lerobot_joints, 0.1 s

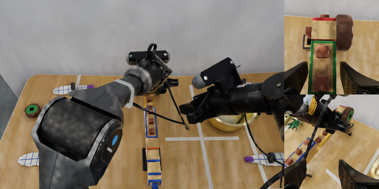R joints -15 69 -48 45 62 -67, 268 -80 200, 43 55 -72, 64 -74 -18, 50. L joints -28 96 -66 26 37 -46, 392 26 111, 49 1 -87, 5 -100 2, 49. Camera -51 43 661, 60 0 -80, 0 -100 0
{"right_j1.pos": -15.4, "right_j2.pos": 68.8, "right_j3.pos": -48.0, "right_j4.pos": 44.5, "right_j5.pos": 61.6, "right_j6.pos": -67.4, "right_grip.pos": 50, "left_j1.pos": -28.3, "left_j2.pos": 95.5, "left_j3.pos": -66.2, "left_j4.pos": 25.8, "left_j5.pos": 37.3, "left_j6.pos": -46.1, "left_grip.pos": 50}

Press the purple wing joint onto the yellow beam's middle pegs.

{"right_j1.pos": -15.4, "right_j2.pos": 68.8, "right_j3.pos": -48.0, "right_j4.pos": 44.5, "right_j5.pos": 61.6, "right_j6.pos": -67.4, "right_grip.pos": 51, "left_j1.pos": -28.7, "left_j2.pos": 95.6, "left_j3.pos": -66.5, "left_j4.pos": 26.6, "left_j5.pos": 38.2, "left_j6.pos": -46.7, "left_grip.pos": 50}
